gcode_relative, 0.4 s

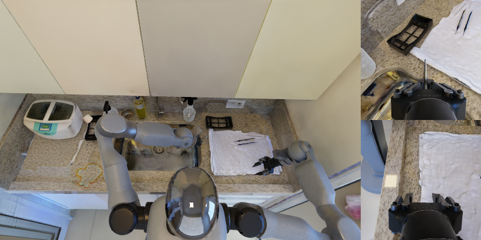R 294 -407 58, -1 44 -90, 100 2 0, 45. L 486 -108 58, 40 -42 -81, -81 -57 -11, 8. Camera -113 41 1183, 55 -1 -83, 1 -100 2

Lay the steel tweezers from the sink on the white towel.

T1 G91 G1 X0.5 Y0.3 Z-0.1 A0.0 B0.0 C0.0 S45.4
T2 G91 G1 X7.5 Y-46.2 Z-2.2 A0.7 B-0.1 C-7.5 S0.0
